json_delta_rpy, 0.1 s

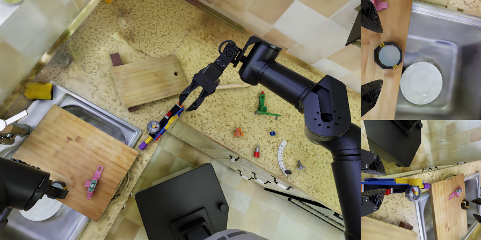R 499 -95 120, -32 64 -70, 88 47 4, 25. L 384 445 74, -20 17 -97, 66 75 0, 84. Camera 363 79 799, 13 -20 -97, -36 -92 14

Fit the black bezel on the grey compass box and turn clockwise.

{"right": {"grip": 0.29}, "left": {"position": {"x": -1.1, "y": 0.8, "z": -5.3}, "grip": 0.88}}
